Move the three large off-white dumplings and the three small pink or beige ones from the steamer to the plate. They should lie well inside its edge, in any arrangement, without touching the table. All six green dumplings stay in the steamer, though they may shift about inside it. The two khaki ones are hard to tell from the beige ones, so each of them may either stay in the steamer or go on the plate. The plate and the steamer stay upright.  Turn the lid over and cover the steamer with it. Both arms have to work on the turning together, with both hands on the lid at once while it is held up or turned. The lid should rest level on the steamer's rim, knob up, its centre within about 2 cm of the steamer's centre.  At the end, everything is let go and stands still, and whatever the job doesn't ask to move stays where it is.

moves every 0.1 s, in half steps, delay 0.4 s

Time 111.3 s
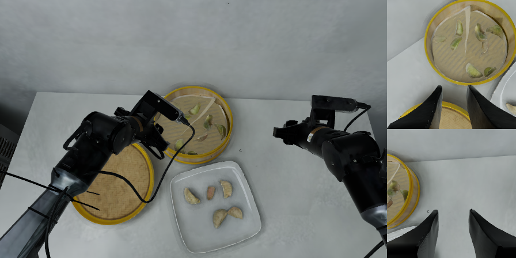C565 R560638311498582558600507493037 L474647320516585549580518442028

R542514434509500496500 L565548513491522514500
R529510454508500498500 L546540506494516510500
R527514453508500498500 L543544503494516510500
R530520446509500496500 L547550508495514508500
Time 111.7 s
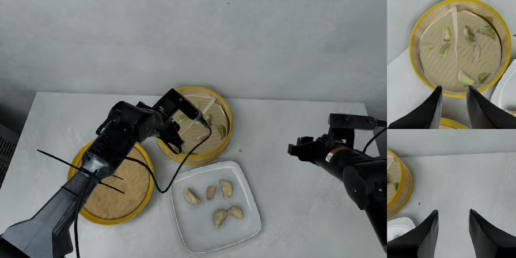C565 R567638302499580561600505494037 L484653324517588544572520434028

R532524438509500494500 L553554510495514508500
R525518454508500495500 L543546503495512508500
R514510478 L532542502496510507500
R506504494 L527538503496506507500
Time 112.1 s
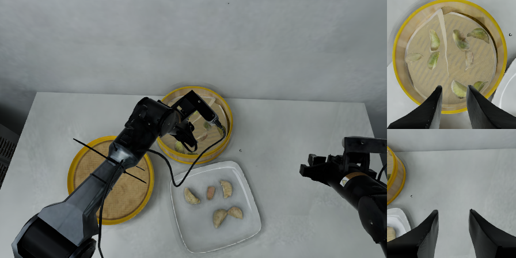C565 R572640292501577564600503495037 L493659326517590540566520427028

L524536503497506505500
R501504503 L522534500497504505500
R501504503 L518528497498504503500
R502504501 L515522498
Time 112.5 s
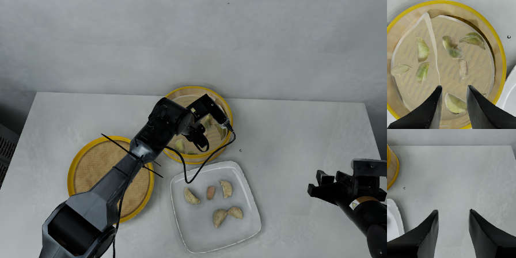C565 R576642285503575566600501495037 L499667328517591538561520424028

R502504501 L514518500
L514518500
L514518500501504503500
L514516500
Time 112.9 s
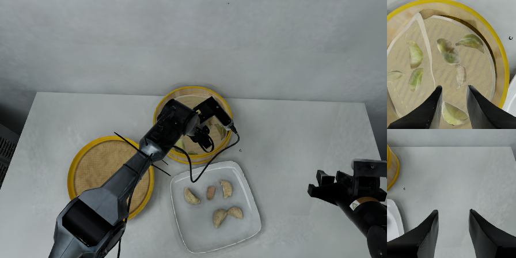C565 R576642285503574567600501495037 L502672329516592536560520422028

L513512501
L510506499
L507504500
L506502499
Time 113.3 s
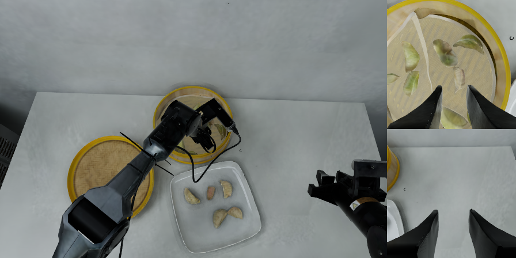C565 R576643285503574567600501495037 L504674330516592536559520422028

L507504497
L505504496
L504504498
L503504499
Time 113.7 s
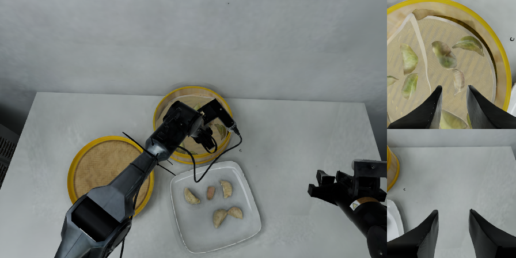C565 R576643285503574567600501495037 L505675330516592536559520422028

L501502498
hold
hold
hold
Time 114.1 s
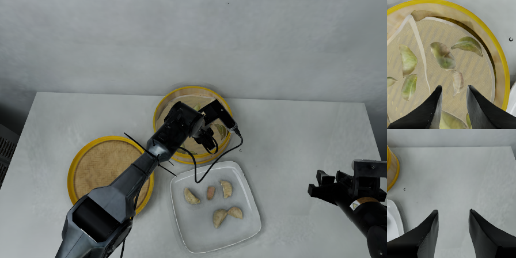C565 R576643285503574567600501495037 L505675330516592536558521421028

hold
L502524501496500502500
L505542503495500504500
L505544503
L503542502
L503534502497498501500
L502532501
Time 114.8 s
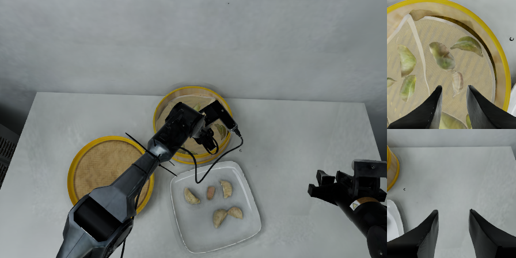C565 R576643285503574567600501495037 L505677330516592536558521421028

L498534499496498502500
L498526499
L498524496
L499522497
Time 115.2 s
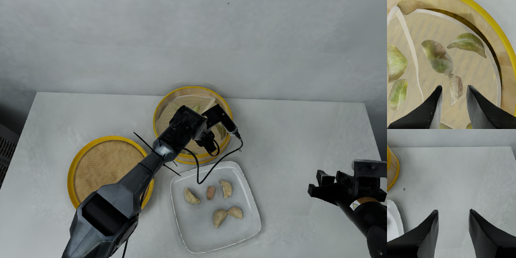C565 R576643285503574567600501495037 L506683330514593534557520421028

L499524497496500502500
L498524499
L497522498
L498512499
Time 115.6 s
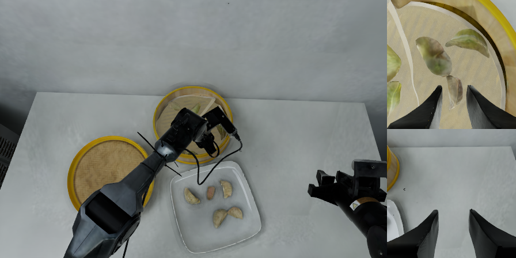C565 R576643285503574567600501495037 L506687330514593534558520421028

L498508499
L498508499
L498508499
L498508499
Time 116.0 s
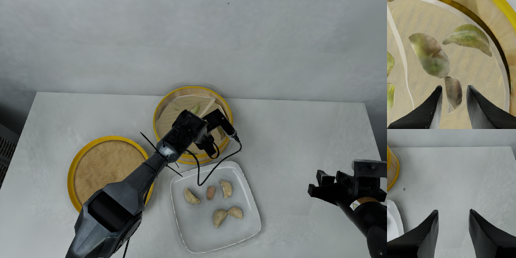C565 R576643285503574567600501495037 L506689330513594533557520420028

L498508499
L498508499
L498506499
L498506499
L497506498
L497506498
L497506498
L497504498
L497506498499500502495
L497508498499500502495
L498508499499500502492
L498508499497500501492
L497478498501500498492
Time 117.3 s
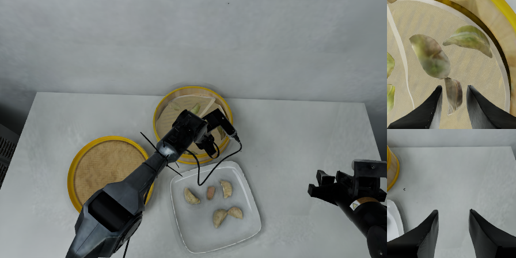C565 R576643285503574567600501495037 L506689330513594533557520421027

L497452498504500498493
L495420492502500489494
L495388492501500479495
L484376480502502471495
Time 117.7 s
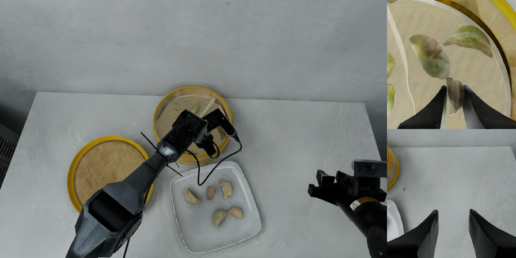C565 R576643285503574567600501495037 L506690331513594533557520420016

L470380469502500468506
L465414469503500473500
L475440477504500479500
L482458484505500482500
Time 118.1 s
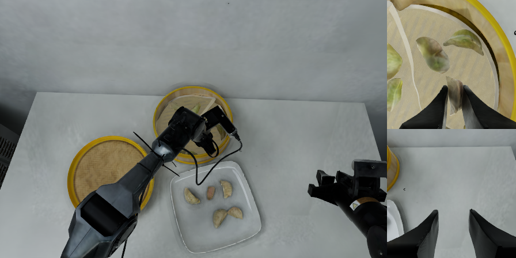C565 R576643285503574567600501495037 L506681328517593532557517420016

L487466487505500484500
L488466492506498487500
L490464496508498488500
L490464496506498490500
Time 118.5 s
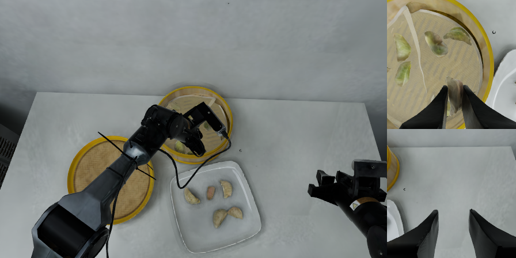C565 R576643285503574567600501495037 L500671322529591530558508419016

L490466496505498489500
L492466495505498489500
L496468500506498490500
L500468504505498492500
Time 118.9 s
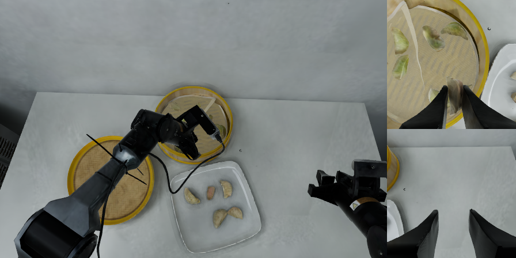C565 R576643285503574567600501495037 L498671320531590530558507419016

L501470506507498493500
L501470506506498494500
L501470506506498494500
L503470507506498494500
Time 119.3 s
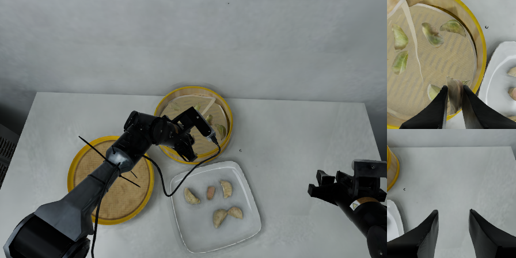C565 R576643285503574567600501495037 L496670319534590529558505419016

L503476507504498493500
L501484506
L502490504
L501496503
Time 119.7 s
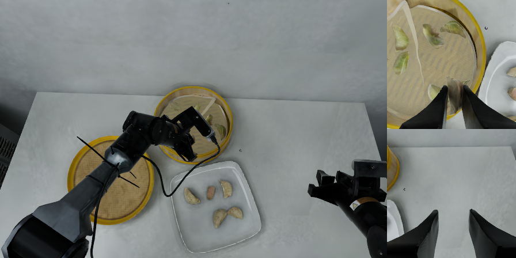C565 R576643285503574567600501495037 L496669319534589530558505419016

hold
hold
L507500471499500502500
L511502441497500505500
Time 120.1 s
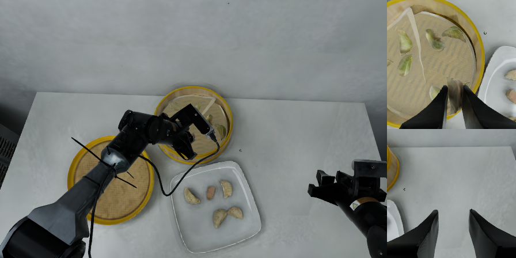C565 R576643285503574567600501495037 L496666319536588531559505419016

L514506419496500507500
L513510430496500507500
L513512430496500507500
L511512424495500508500
L513512413494500510500
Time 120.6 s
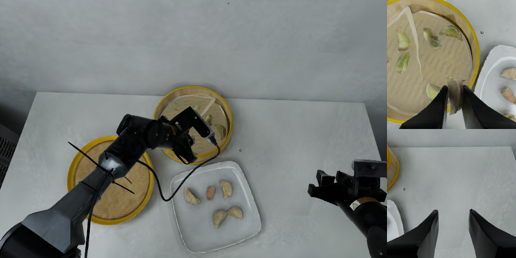C565 R576643285503574567600501495037 L497665315536588532559505420016

L511510431495500508500
L510512433496500507500
L509516425497500508500
L511518412496500510500
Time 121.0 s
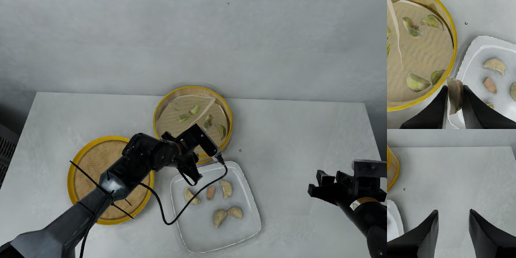C565 R576643285503574567600501495037 L499666303533590530559505420016

L508514432497500508500
L509520434496500507500
L509528430495500508500
L510534417494502510500
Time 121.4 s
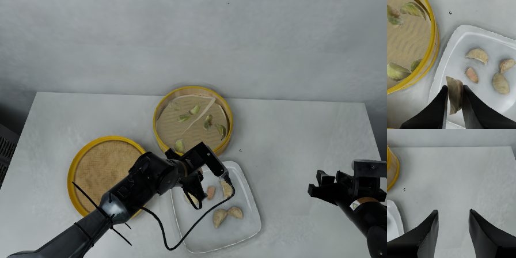C565 R576643285503574567600501495037 L501666291531591528559504420016

L507528436496502510500
L505542444497500508500
L505556447497500508500
L505570439496500510500
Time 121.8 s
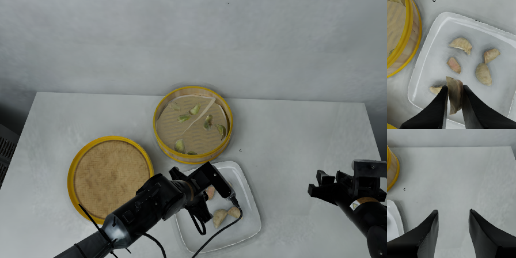C565 R576643285503574567600501495037 L504669278528593525559504420016

L502554456497502508500
L500562474497502508500
L497566486498502506500
L496570491498502506500
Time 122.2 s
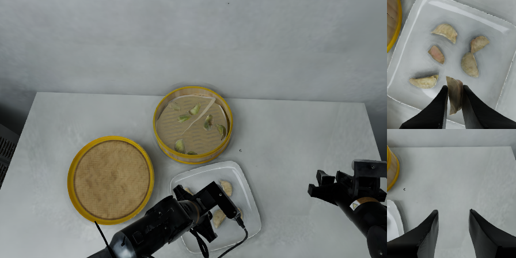C565 R576643285503574567600501495037 L505674270526594524559504420016

L495564490498502506500
L495554490498502506500
L496546488498502506500
L495538490498502506500
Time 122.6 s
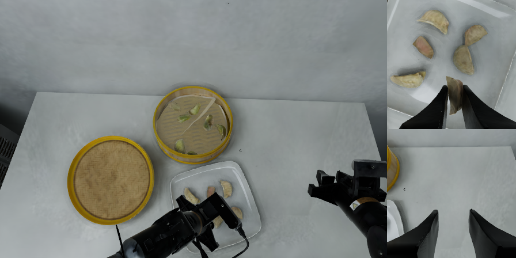C565 R576643285503574567600501495037 L506682266524594523560504420016

L495534490498502506500
L494534491498502506500
L494534491498504506500
L492536490498504506500
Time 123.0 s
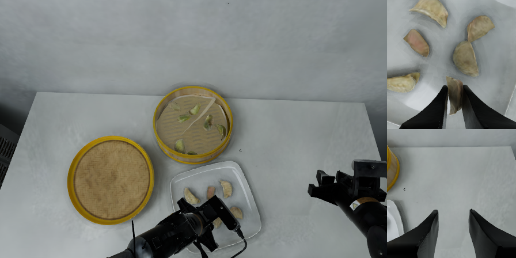C565 R576643285503574567600501495037 L506689266524595523560504420016

L492532490498504506500
L492526490498504506500
L492522490500504504500
L492518490500504504500
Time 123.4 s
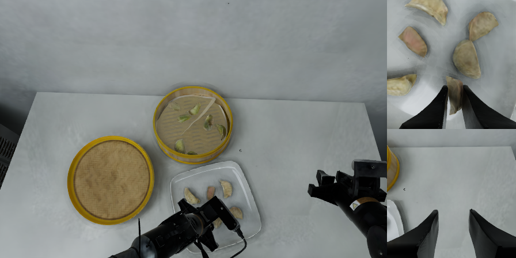C565 R576643285503574567600501495037 L507691266523595523560504420016

L492518490498504506500
L492516490498504506500
L492516490498504506500
L492514490498502506500
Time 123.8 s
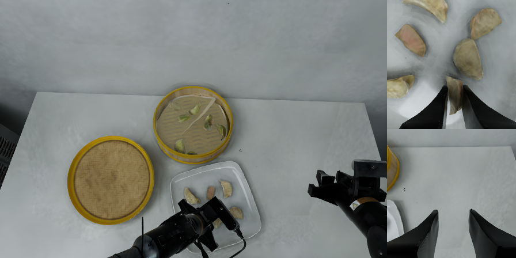C565 R576643285503574567600501495037 L506693266524595523560504420016

L494510494
L495506497
L495504497
L495504497
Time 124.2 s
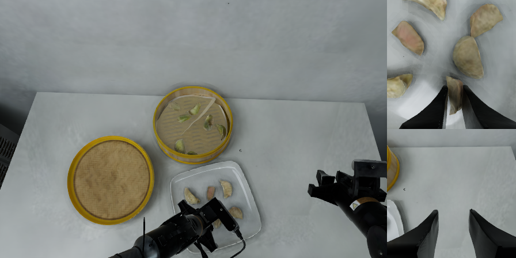C565 R576643285503574567600501495037 L506694265523595522560504420015

L495504497
L495504497
L497504498
L497504498
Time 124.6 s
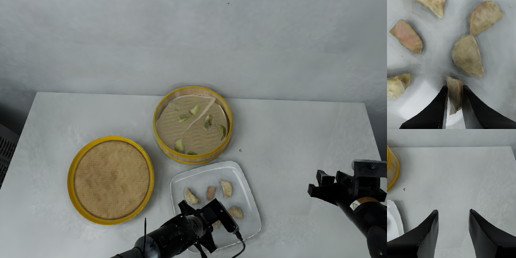C565 R576643285503574567600501495037 L506694265522595522559505419015

L497504498
L498504499
L498502499
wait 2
L502472501500500500517
L503442502500500500517
L510416506501500498509
L514392509506502494500
L509384508509502494500
L501390503508502495500
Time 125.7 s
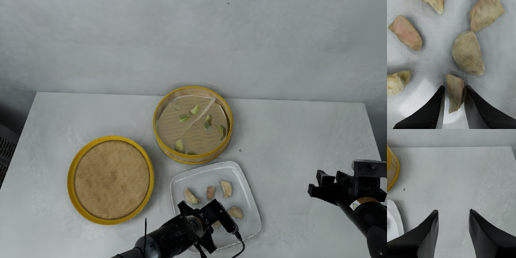C565 R576643285503574567600501495037 L504695264518596519559505419031

R478496519498502511500 L477410492511500505500
R456492539499504521500 L456428484514500511500
R443488549499504528500 L445440482515500514500
R432486551498506532500 L434460484517498518500
